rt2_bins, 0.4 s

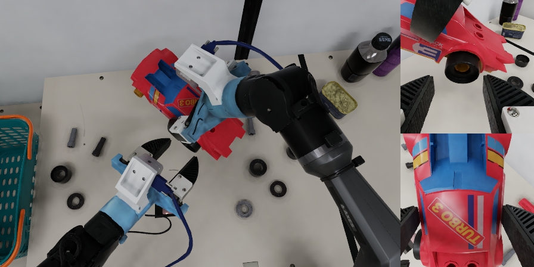R 409 -52 228, 40 44 -80, 73 -68 -1, 95. L 323 -13 179, 68 -63 -39, -68 -73 0, 55. Camera 169 -44 723, 33 -3 -94, -11 -99 -1

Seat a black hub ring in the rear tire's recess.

0 128 128 128 128 128 128 112 128 128 128 128 128 128 108
